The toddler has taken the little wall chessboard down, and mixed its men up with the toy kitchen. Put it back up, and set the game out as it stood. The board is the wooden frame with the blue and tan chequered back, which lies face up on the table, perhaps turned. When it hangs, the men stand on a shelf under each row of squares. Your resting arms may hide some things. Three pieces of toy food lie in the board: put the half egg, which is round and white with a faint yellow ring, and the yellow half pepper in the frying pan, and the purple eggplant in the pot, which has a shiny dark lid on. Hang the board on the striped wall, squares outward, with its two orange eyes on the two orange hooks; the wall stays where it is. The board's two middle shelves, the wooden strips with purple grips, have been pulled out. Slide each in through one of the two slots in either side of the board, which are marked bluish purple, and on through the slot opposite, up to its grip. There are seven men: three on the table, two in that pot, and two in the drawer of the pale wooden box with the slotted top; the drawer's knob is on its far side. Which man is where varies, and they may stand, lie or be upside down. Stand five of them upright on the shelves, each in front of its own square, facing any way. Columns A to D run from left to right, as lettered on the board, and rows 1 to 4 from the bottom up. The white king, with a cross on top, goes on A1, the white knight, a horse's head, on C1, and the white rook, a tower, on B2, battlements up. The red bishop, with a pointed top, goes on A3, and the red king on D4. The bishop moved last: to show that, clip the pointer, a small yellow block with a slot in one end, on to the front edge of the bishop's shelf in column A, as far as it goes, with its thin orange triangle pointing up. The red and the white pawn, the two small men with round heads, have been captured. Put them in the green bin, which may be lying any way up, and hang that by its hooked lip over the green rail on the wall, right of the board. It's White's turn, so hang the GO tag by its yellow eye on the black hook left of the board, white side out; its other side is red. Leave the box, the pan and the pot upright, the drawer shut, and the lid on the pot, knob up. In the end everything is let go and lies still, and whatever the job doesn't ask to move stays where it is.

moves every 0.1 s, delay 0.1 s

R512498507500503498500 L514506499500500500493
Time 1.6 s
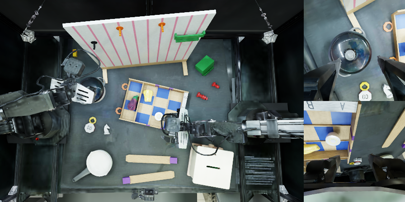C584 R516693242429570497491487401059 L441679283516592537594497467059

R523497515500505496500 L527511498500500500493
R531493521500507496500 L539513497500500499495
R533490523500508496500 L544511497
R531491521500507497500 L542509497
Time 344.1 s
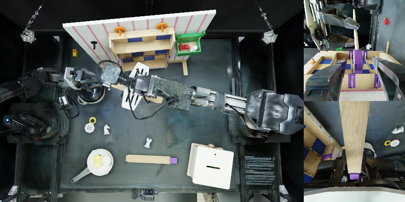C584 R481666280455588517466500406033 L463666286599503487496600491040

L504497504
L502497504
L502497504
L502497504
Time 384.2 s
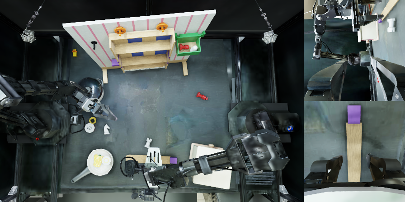C584 R507710205499600500496500400049 L469685250579501439499600501036

R502511499
R503511500
R503510500
R503511500
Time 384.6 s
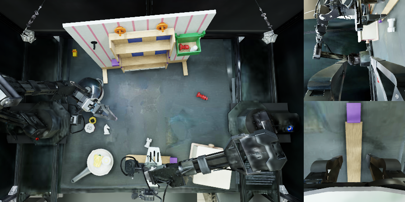C584 R507713205499600500496500400049 L469685250579501439499600501036

R503512499
R503512500
R503509500
R503506500
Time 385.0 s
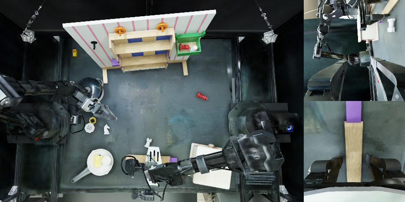C584 R507716205499600500496500400049 L469685250579501439499600501036

R503504500
R503504500
R503503499
R502503500
R503503499
R503502499
R503503499
R503503499
R503503500
R503503500
R503502499
R503503500
R502503500
R504504499
R504505499
R504505499500499500460
R504504499500499500460
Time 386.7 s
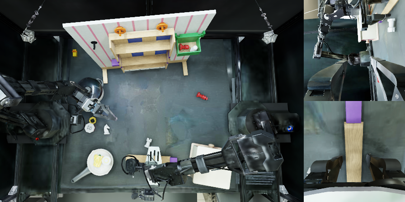C584 R508717204499600500496500400036 L469685250579501439499600501036

R503503499500500500464
R503503499500500499468
R503503499500499499468
R503503499500500500468
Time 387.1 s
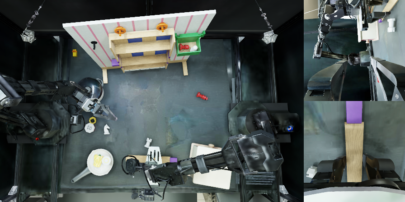C584 R508717204499600500496500400033 L469685250579501439499600501036

R504503498
R504503499
R504503499
R504503499
R504503499
R504503499
R503503499
R504503499
R504503499
R504503499
R503503499
R503503499
R503503499
R504489499 L513499499500506500500
R504476499 L525499498500512500500
R503465500500496500490 L536500496500517500500
R498458500499492502490 L539500494500520499500
R495464500499492503490 L531500495500516499500
